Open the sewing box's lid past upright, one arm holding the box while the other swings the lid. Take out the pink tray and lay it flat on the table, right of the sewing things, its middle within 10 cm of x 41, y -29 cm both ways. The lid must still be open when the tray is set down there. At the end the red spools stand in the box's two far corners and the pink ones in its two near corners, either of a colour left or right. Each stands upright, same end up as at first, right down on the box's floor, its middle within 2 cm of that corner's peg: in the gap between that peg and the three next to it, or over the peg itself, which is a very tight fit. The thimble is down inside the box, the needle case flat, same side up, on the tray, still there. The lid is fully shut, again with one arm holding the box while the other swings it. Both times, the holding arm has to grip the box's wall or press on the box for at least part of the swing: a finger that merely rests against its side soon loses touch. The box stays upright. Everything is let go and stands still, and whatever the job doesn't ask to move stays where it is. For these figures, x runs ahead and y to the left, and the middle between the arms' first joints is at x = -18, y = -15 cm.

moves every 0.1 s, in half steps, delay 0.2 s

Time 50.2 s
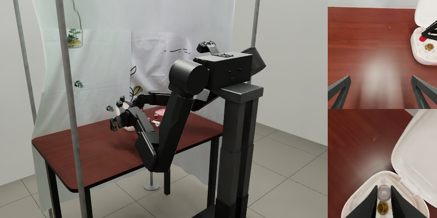C520 R441664651442581506510500599020e547621639 L438655606451564559576500564097e487649508

hold
R501508498e500500500
R500522497e498498499
R503530497e498498499
R506526500e498500499
R506516500
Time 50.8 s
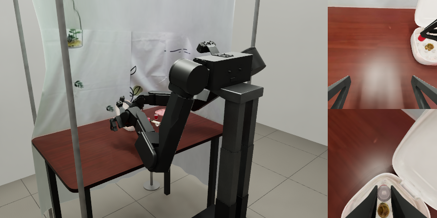C520 R441665650440580506510500600020e547621639 L438655606451564559576500564097e487649508

R506516500
R506516500
R506516500
R507516498
R504512498
R505510497
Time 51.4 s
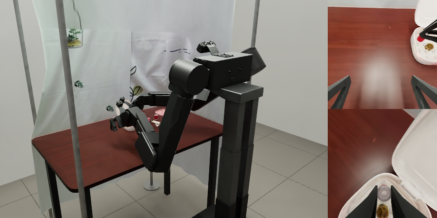C520 R441666651440580506510499600020e547620639 L438655606451564559576500564097e487649508

R504510498
R504510495
R504510498
R504510498
R504510498
R504510498
R504510498
R506510500
R505502497498498496490e503502500
R505486494498494496490e503502500
R504478495500494497490e503502500
R494470500e502502501
R487468500502498507490
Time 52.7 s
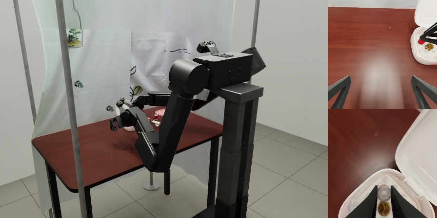C520 R442667650444583504508500600020e547620639 L438655606451564559576500564097e487649508

R487470500502498507490
R489472501502498507490
R489472501502500507490
R489472501502500507490
R490478499500498506490
R494486500
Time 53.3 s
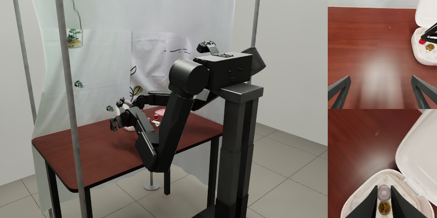C520 R443667650445583504507500600020e547620639 L438655606451564559576500564097e487649508

R497494500
R496494502
R499496502
R499496502
R499496502
R499496502
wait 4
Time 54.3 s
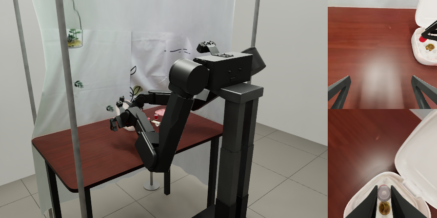C520 R442664650443582504506500600020e547620639 L438655606451564559576500564097e487649508

hold
R500506503e500500500
R502516504e500502500
R505522507e500502500
R508522506e500502500
R507518504
R506514502
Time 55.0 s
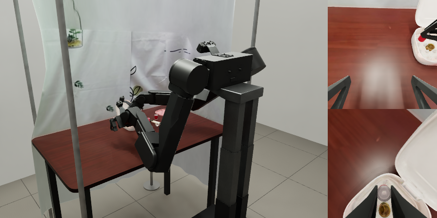C520 R441665650442581503506501600020e547620639 L438655606451564559576500564097e487649508

R506514502
R506514502
R506514502
R504510501
R503508500
R501504498
hold
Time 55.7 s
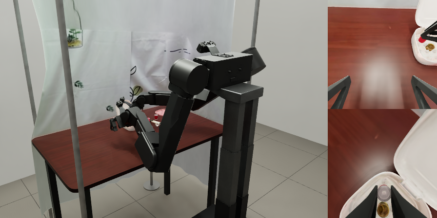C520 R442666650442582503506500600020e547620639 L438655606451564559576500564097e487649508

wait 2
R500504500e500500500
R500510500e500500500
R503512500e500500500
R503510500e500500500
R500504497
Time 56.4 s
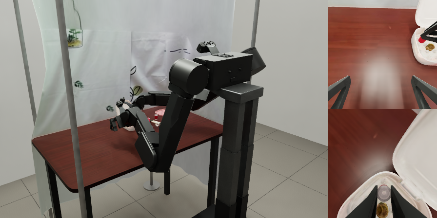C520 R442667651442582504507500600020e547620639 L438655606451564559576500564097e487649508

R501504496
R500502497
R500502497
R500502497
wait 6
R501500498500500500517
R501500498500500500517
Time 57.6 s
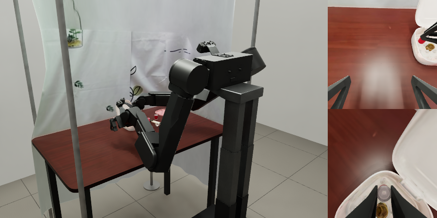C520 R442668651443582504507500600020e547620639 L438655606451564559576500564097e487649508

R500482497500500500514
R500464497
R494450498
R493450502e507488519
R498466506e506488518
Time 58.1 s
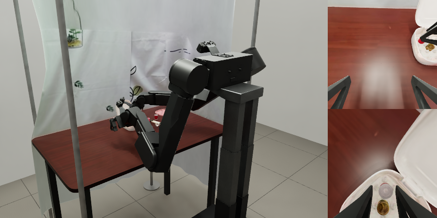C520 R442665650444583504506500600035e547620640 L438655606451564559576500564097e487649508

R501478514
R498482509
R496484505
R496486505
R495484503
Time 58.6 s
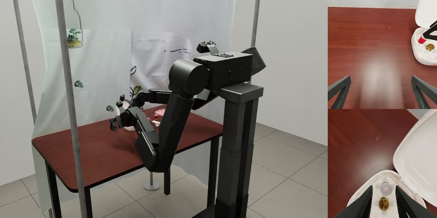C520 R443662650443582503507501600035e548619641 L438655606451564559576500564097e487649508

R496488505
R497492503
hold
hold
hold
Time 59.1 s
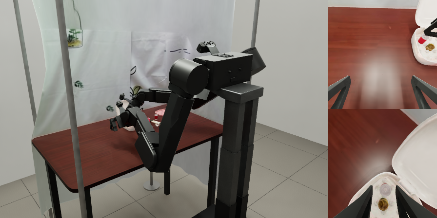C520 R442660650443582503506500600035e548619642 L438655606451564559576500564097e487649508

hold
R507500504500504500500e507510498
R524502515499512502500e523532491
R554504532499526502500e549562479
R594514556494542500500e575590464
R631514577492554501500e593602453
R663504596493564502500e600598443
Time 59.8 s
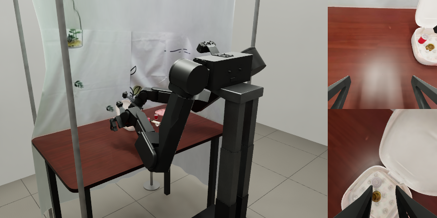C520 R449660656445582512519499598035e553625639 L438655606451564559576500564097e487649508

R684498601497570500500e601586439
R692500589497568500500e593570440
R667500566499556502500e578552448
R614498539500536500500e549532463
R551498514500514500500e521514481
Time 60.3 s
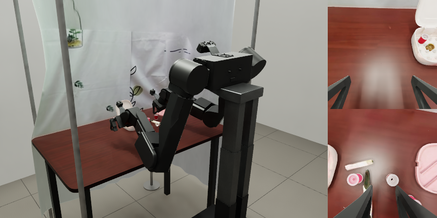C520 R490662678461585536568500574035e574645628 L438655606451564559576500564097e487649508

R513500503
R504502501
R504504501
R506506500
R504506498
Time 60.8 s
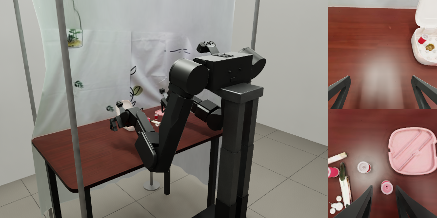C520 R500662682465585540575500566035e580648624 L438655606451564559576500564097e487649508

R504502501
R503502500
hold
hold
R501504498
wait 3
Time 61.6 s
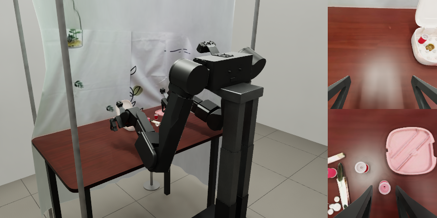C520 R501662682466585540576500565035e580648624 L438655606451564559576500564097e487649508

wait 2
R499514502e501502496
R499540504e505504491
R502554504e506506490
R507548498495500496500e506504492
R504526495
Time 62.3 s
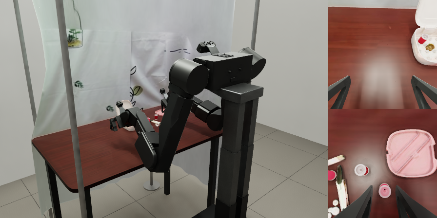C520 R500662683464583542576500565035e580648624 L438655606451564559576500564097e487649508

R498506499
R497504500
R497504500
R497504500
hold
hold
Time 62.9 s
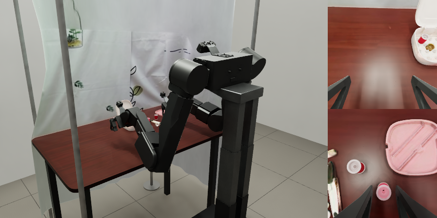C520 R501668683466585541576500565035e581649622 L438655606451564559576500564097e487649508

hold
hold
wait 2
R500498500500500500474
R500498500500500500474
R499498502500500500485
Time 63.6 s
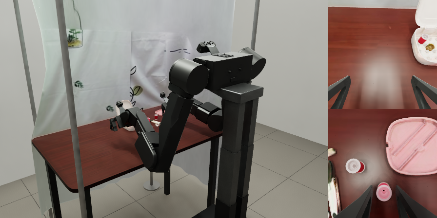C520 R501669683466585540576500565030e581649622 L438655606451564559576500564097e487649508

R499498502500500500490
R500498500500500500490
R499498502500500500490
R499482502
R499468502
R484438491503494503490
R470414483505486504490
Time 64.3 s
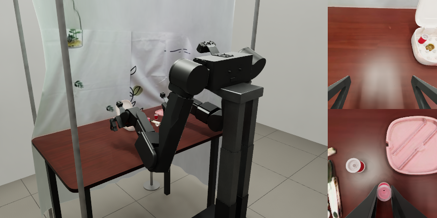C520 R501669682467586539576500565020e580649623 L438655606451564559576500564097e487649508

R425430449506464505490e477478533
R390462420506444505490e470474535
R383492406507436498490
R392510411501442496490
R386508406500440497490
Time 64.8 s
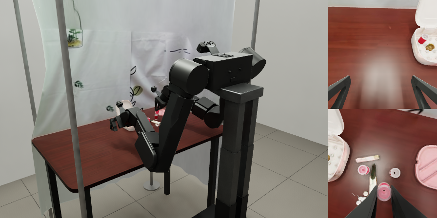C520 R485656671454584528554501584020e575644629 L438655606451564559576500564097e487649508

R381504402500440497490e431446536
R395506416501446496490e431438541
R411512432505450494490
R441528452502468494490
R463544466501480493490
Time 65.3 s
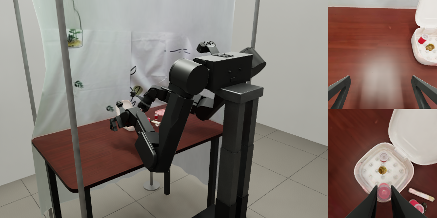C520 R457655648445584502504500600020e561634635 L438655606451564559576500564097e487649508

R492550485500492494490
R506550500501500493490e502492513
R506528502e506490518
R507520504504498495490
R510510516
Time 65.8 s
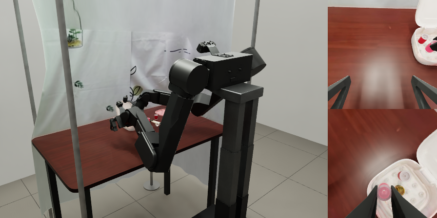C520 R449662640446584494491501600020e553628637 L438655606451564559576500564097e487649508

R508508512
R506506508
R506506508
R506506508
R506506508
R505506507
R503504505
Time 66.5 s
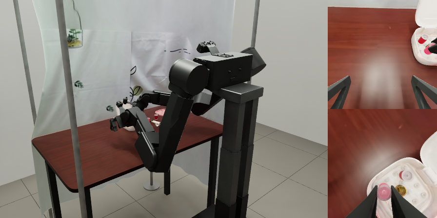C520 R450663641447585495491500600020e553627638 L438655606451564559576500564097e487649508

hold
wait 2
R500510500e500500500
R500526500e500500500
R503534500e498500499
R504526501e500500500
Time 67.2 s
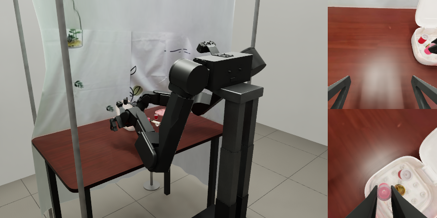C520 R450664641447584495491500600020e554627638 L438655606451564559576500564097e487649508

R504512501
R501504498
hold
hold
R501502498500498500517
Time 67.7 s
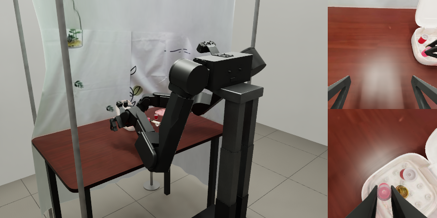C520 R450668641447585495491500600020e554627638 L438655606451564559576500564097e487649508

R500500500500498500517
R500484500500500500514
R500464500
R497450500
R492442501e499482520
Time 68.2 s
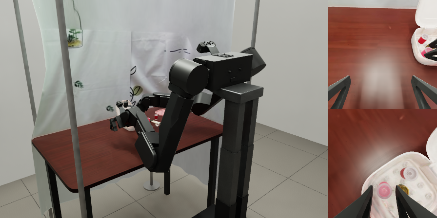C520 R451668641449586495491500600035e554627639 L438655606451564559576500564097e487649508

R490456502e499482520
R496476507506498502500
R497490497
R496494492
R496494492
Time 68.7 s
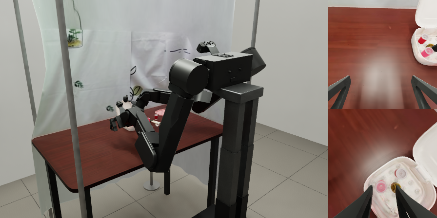C520 R450661642448585496492500600035e554624641 L438655606451564559576500564097e487649508

R496496492
R496494492
R498496493
R498496496
hold
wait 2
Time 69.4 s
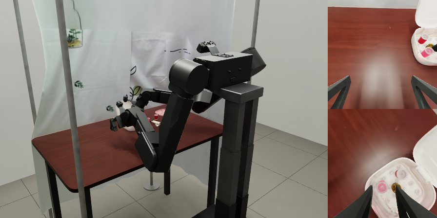C520 R450660642447585496492500600035e554625641 L438655606451564559576500564097e487649508

R507500514500508500500e508510496
R530502551502532501500e529534485
R566508595500560503500e553564469
R603514616496576505500e572580456
R622516619496576502500e573572457
R597506587497554503500e551546470
R543494539500524503500e523520485
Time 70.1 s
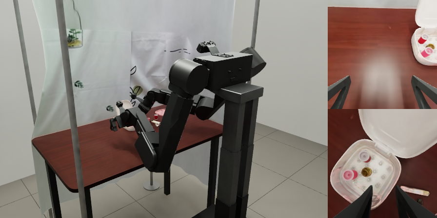C520 R463662660451585518533499594036e562635635 L438655606451564559576500564097e487649508

R511492512502506501500
R502496507
R502498510
R504498508
R504498508
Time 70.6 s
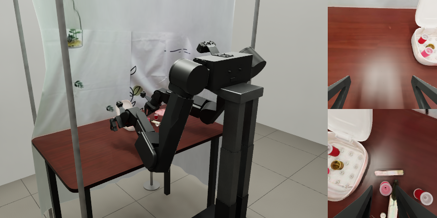C520 R472662667454585525548500588036e568640632 L438655606451564559576500564097e487649508

R502498507
R502498504
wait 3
R500514500e501502496
R500540500e505508491
R501554496e505510488
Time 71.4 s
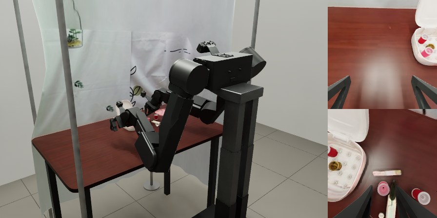C520 R473662668454585526549499587036e568640632 L438655606451564559576500564097e487649508

R509554489495500493500e505508488
R506534487495500496500
R499512492
R500508494
R500510494
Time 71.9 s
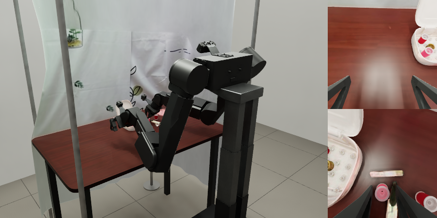C520 R473668669453584527549499587036e569641631 L438655606451564559576500564097e487649508

R500510494
R500510494
R501508496
R503506497
R501504498
hold
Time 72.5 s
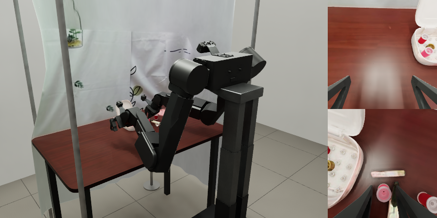C520 R473668668454585526549500587036e569641631 L438655606451564559576500564097e487649508

hold
hold
hold
R500500500500500500474
R500500500500500500474
R500500500500500500484
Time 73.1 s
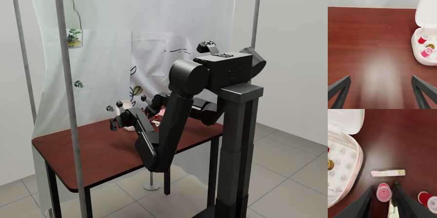C520 R473669668454585526549500587036e569641631 L438655606451564559576500564097e487649508

R500500500500500500490
R500500500500500500490
R500500500500500500490
R500482500
R500464500
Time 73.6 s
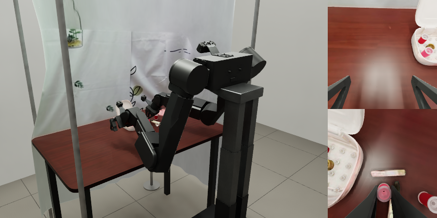C520 R473669668454585526549500587020e569641631 L438655606451564559576500564097e487649508

R483436483502488501490
R465414467502476504490
R432424435504454508490e474462540
R411450407505436510490e462452544
R438496424508446499490
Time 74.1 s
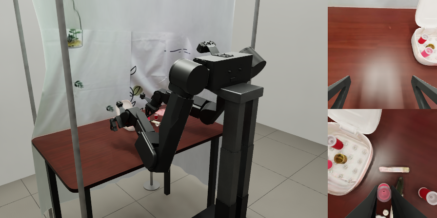C520 R470662662453586518539502592020e567640632 L438655606451564559576500564097e487649508

R468528460501472496490
R487536484500488497490
R498536496
R498520499e503490515
R500512500e503488518
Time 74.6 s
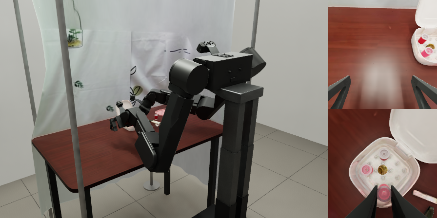C520 R459662649447585505509500600020e562634637 L438655606451564559576500564097e487649508

R503504503
R504494517
R502492513
R499492507
R499492507
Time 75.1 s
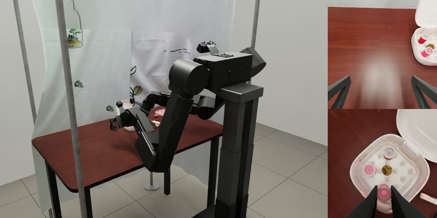C520 R459665647447585503508501600020e562633638 L438655606451564559576500564097e487649508

R499494507
R500496506
hold
hold
hold
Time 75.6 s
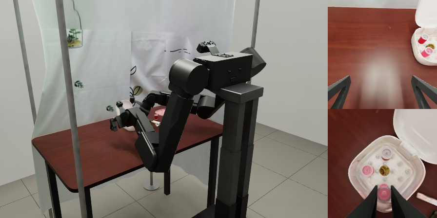C520 R459664648447585504508500600020e562633638 L438655606451564559576500564097e487649508

R499508502e500500500
R499526504e500500500
R502536507e500500500
R506530505e500500500
R507516504
R503506500
R501506498
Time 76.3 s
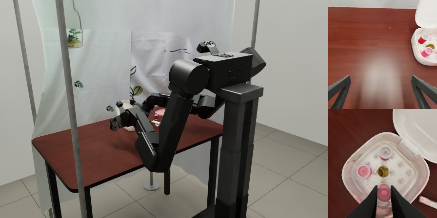C520 R458667649447585504508500600020e562632639 L438655606451564559576500564097e487649508

R501506498
R503506500
R503506500
R501504498
R501504498
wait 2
R500500500498500499517
R500500500498500499517
R498482499500500500513
R498464499
R494450498
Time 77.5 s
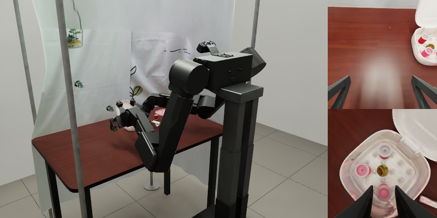C520 R459668649448585504508500600034e562632639 L438655606451564559576500564097e487649508

R492442501
R492456504e499484517
R492470506e500486516
R498484509
R497490500
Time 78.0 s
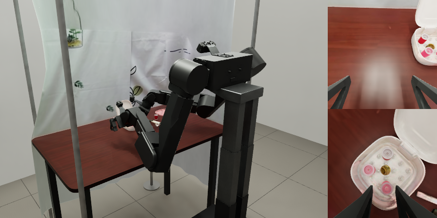C520 R459662649448586503508501600035e562631640 L438655606451564559576500564097e487649508

R497490497
R498490499
R498490499
R497494500
R499496502
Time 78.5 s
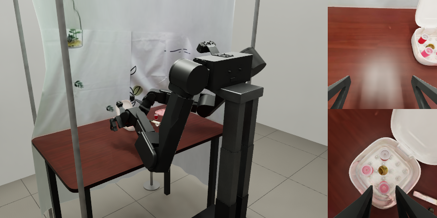C520 R459661649448585504508500600035e562631641 L438655606451564559576500564097e487649508

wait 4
R504498514499506502500e504506495
R520494548500524506500e517524480
R549492594501550511500e534548460
R583504615497566513500e545566441
R616524620495570509500e550568432
R620526599495564506500e542556436
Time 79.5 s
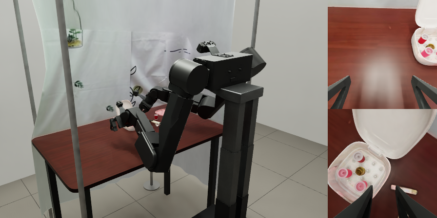C520 R462658661446583516524497597035e564633639 L438655606451564559576500564097e487649508

R589518562497542503500e526536451
R537510518497516503500e508518472
R502504494
R495504488
R498506490
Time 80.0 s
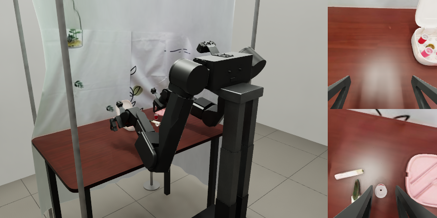C520 R485662684455581538563499578035e574644629 L438655606451564559576500564097e487649508

R501506493
R502506494
R503506497
hold
hold
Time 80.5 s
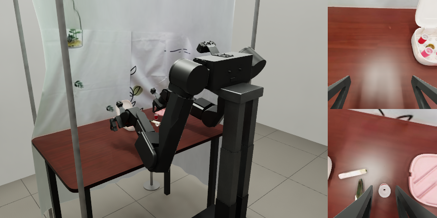C520 R485662682454581537563500578035e573644628 L438655606451564559576500564097e487649508

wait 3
R502514501e501502496
R502540501e505506491
R504554498e506508490
R508550494495502493500e505506491
R507526495
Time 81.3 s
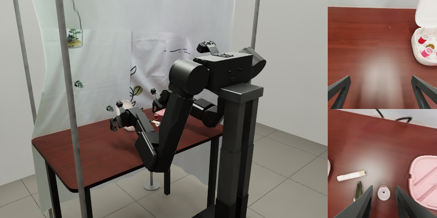C520 R484664683453579539563500578035e573645627 L438655606451564559576500564097e487649508

R498506499
hold
hold
hold
R500504500500500500474
R500502500500500500474
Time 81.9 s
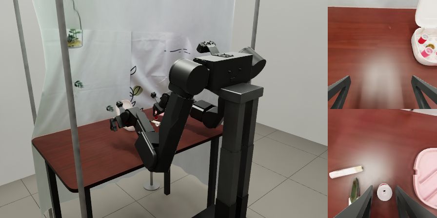C520 R485668682455581538563499577035e574646625 L438655606451564559576500564097e487649508

R500500500500498500485
R500500500500498500491
R500502500500500500491
R500502500500500500491
R500488500
R500474500
R493442496500498500490
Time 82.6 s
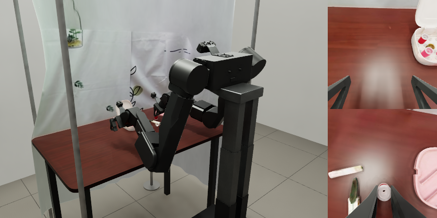C520 R485669682455581537563499577019e574645626 L438655606451564559576500564097e487649508

R481412494503494503490
R432416472506472508490e478470539
R393444441505452510490e467462545
R386480424507442501490
R395506426500446497490
